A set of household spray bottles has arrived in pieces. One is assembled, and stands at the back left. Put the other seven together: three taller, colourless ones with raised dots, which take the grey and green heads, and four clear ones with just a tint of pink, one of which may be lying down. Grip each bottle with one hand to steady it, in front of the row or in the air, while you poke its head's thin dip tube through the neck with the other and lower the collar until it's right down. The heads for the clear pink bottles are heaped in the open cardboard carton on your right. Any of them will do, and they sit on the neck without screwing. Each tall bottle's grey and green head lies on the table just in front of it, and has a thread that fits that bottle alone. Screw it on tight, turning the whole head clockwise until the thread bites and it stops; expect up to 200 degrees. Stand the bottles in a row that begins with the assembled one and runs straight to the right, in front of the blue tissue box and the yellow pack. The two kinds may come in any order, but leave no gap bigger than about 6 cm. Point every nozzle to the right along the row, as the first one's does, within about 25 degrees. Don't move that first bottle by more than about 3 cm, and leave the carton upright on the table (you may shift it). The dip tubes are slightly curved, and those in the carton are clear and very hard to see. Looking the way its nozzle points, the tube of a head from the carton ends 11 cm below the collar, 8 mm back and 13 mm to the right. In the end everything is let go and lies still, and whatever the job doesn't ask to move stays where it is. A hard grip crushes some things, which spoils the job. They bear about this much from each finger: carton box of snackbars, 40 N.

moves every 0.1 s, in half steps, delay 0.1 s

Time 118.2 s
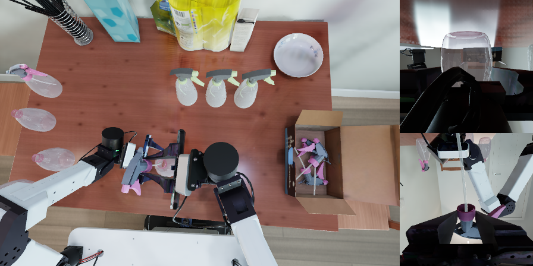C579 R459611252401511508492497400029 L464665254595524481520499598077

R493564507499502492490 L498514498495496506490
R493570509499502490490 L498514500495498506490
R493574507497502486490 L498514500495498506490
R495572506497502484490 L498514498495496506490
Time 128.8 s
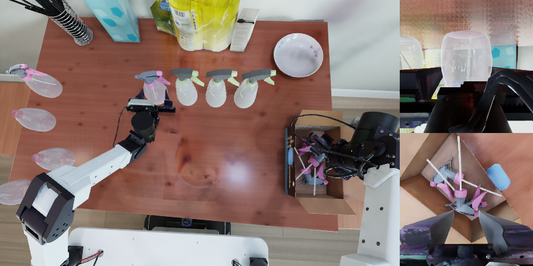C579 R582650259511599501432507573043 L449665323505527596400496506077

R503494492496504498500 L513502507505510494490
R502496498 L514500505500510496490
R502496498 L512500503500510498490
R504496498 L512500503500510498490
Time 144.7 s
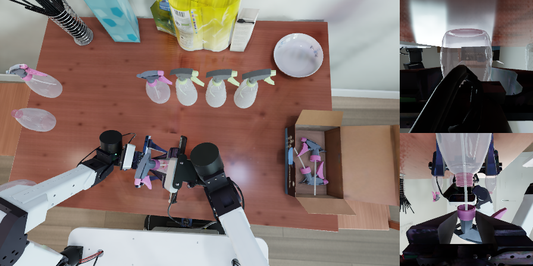C579 R458635253408536516482500402029 L464664253596524484517499599075

R504524502501502494490 L496522502495494510490
R506522505 L496522502495494510490
R506522505500502496490 L496522502495494508490
R506520505501502494490 L496522502495494508490
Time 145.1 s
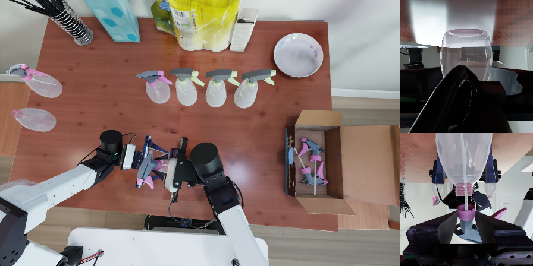C579 R458638253409539516483500402029 L464664253596524484517500599075

R506518505 L496522502495494508490
R506512503 L496522502495494510490
R504508502 L496522502495494510490
R504506504 L496522502495494510490
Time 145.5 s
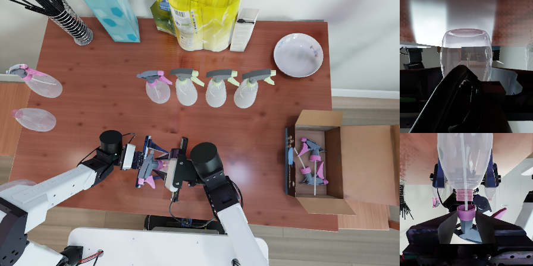C579 R458640253410540516483501401029 L464664253596524484517499599075

R504506504 L496522502495494508490
R504506502 L496522502495494508490
R504504502 L496522502495494508490
R502504502 L496522502495494510490
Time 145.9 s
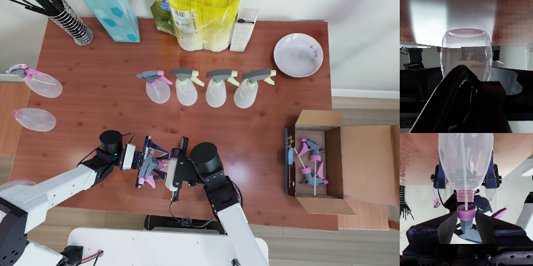C579 R459640254410540517482501402029 L464664253596524484517499599075

L498522502495496510490
L498522502495496510490
L496522502495494508490
L496522502495494508490
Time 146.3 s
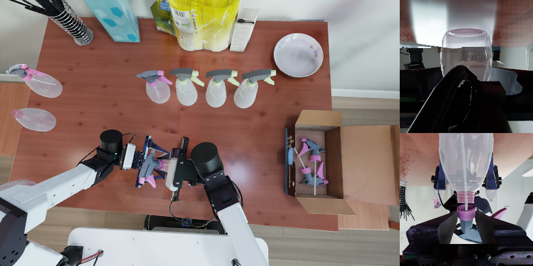C579 R459641254410541517482501402029 L464664253596524484517499599075

L496522502495494508490
L496522502495494508490
L496522502495494508490
R500504502497500490490 L498522502495494510490
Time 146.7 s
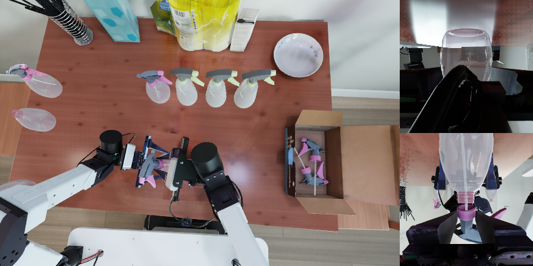C579 R459641254410541517482501402029 L464664253596524484517499599075

R500510504496500478490 L498522502495494510490
R500520500496500480490 L496522502495494510490
R500528496497500488490 L496522502495494508490
R506522497 L496522502495494508490
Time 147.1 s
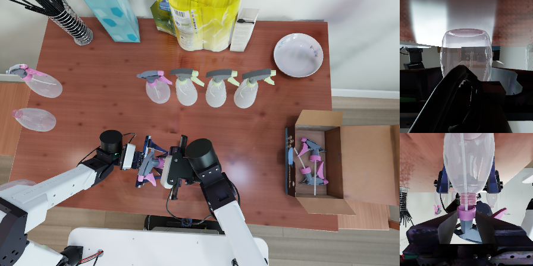C579 R459643255415549517481501402029 L464664253596524484517499599075

R510512495 L496522502495494508490
R514506497 L496522502495494510490
R520508496 L496522502495494510490
R518508498499500506490 L496522502495494510490
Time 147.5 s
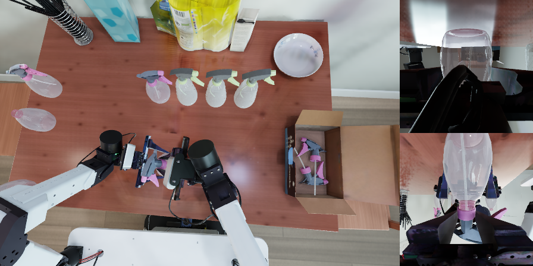C579 R460644254415550516482502402029 L464664253596524484517499599075

R516508499501502512490 L496522502495494508490
R512508501500502520490 L494522501495494508490
R508508503500504526490 L494522503495494510490
R508506505500504528490 L494522503493494509490
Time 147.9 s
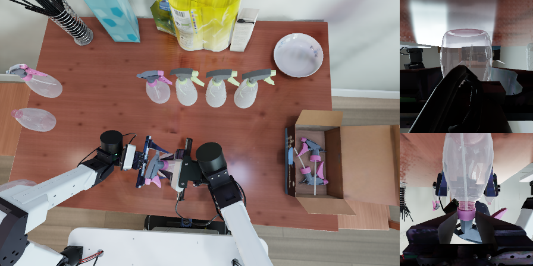C579 R462644253409539516484503401029 L465664253596524484517499599075

R506506503500504528490 L494524503493494509490
R504504502499504530490 L494524503493494509490
R504504502499504530490 L494522503495494508490
R504502504500502528490 L494522503495492508490
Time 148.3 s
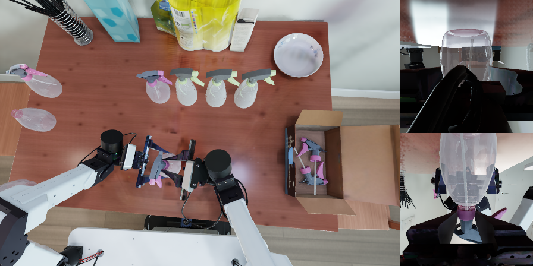C579 R462646253404521518482502402029 L465664253596524483517499598075

R502498504500502526490 L494522503495492508490
R498502504499502516490 L494522503493494509490
R494504503499502508490 L494522503495494510490
R492506501 L494522501495494510490
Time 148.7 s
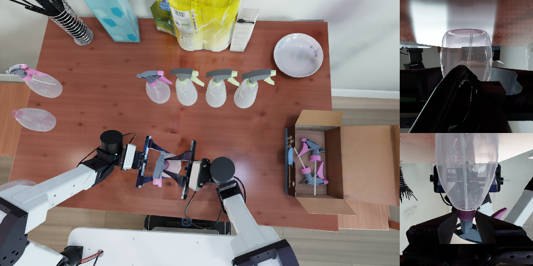C579 R462647254402508518482500402029 L465664253596524484517499599075

R494504499 L494522501495494508490
R496504500 L496522502495494508490
R498504500 L496522502495494508490
R498504500 L496522502495494508490
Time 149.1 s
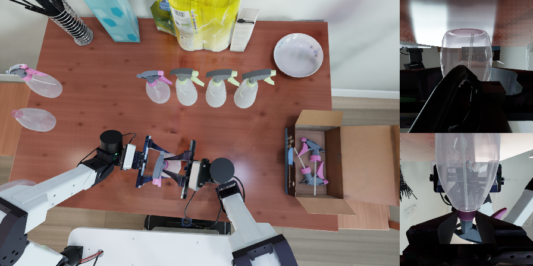C579 R461647254402507518482501402029 L464664253596524484517499599075

R498504500 L496522502495494508490
R498504500 L496522502495494510490
R498504500 L496522502495494510490
R498504502 L496522502495494510490
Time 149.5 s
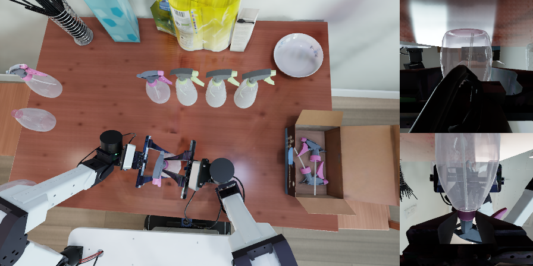C579 R461647254402507518482500402029 L464664253596524484517499599075

L496522502495494508490
L496522502495494508490
R500504502 L496522502495494508490
L496522502495494510490
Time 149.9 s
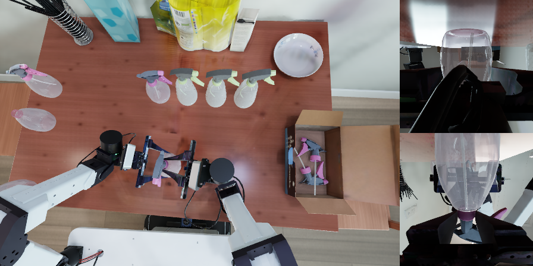C579 R461647254402507518482500402029 L464664253596524484517499599075

L496522502495494510490
R502502502498502500514 L496522502495494510490
R502502502498502500510 L496522502495494508490
R500502502500502500509 L496522502495494508490
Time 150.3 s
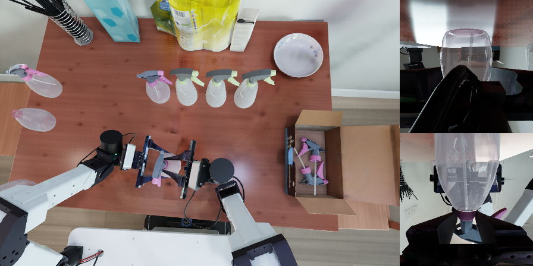C579 R461648254402508519481499402034 L464664253596524484517500599075

R500492496 L496522502495494508490
R500492496 L496522502495494510490
R500492496 L496522502495494510490
R537484491500508498500 L496522502495494510490
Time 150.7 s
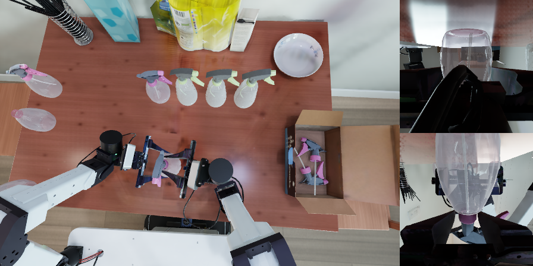C579 R461648254402508520480499402039 L464664253596524484517499599075

R575476487497522494500 L496522502495494508490
R601480493489536487500 L494494503495494508490
R606492501479542482500 L493468505495492508490
R612506510470548479500 L480462526495476506490
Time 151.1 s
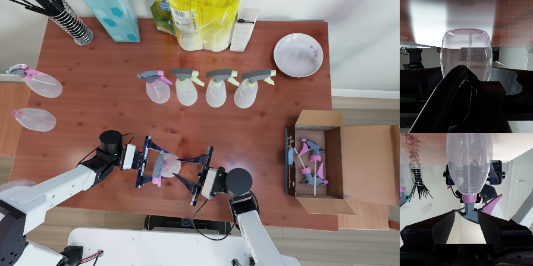C579 R475643252407513534465496406039 L464664253595526486515501599075

R617516512464550477500 L470456546500466498490
R620522511460552474500 L460460571505450494490
R620522509456552474500 L455464582507442493490
R622520507456550474500 L450466590509438493490
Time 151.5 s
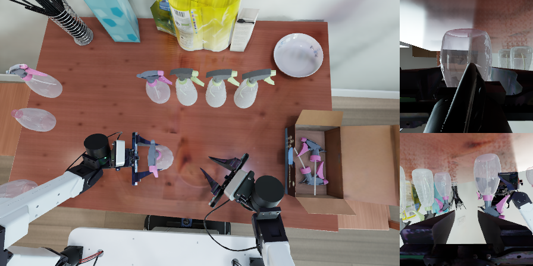C579 R497643255426534557436485425039 L457662262595531510488504599075

R624518505456548472500 L448464592509436493490
R626518503454546472500 L448464592511436493490
R624516503454544472500 L448464590511436493490
R626516501452542470500 L446464590511436493490
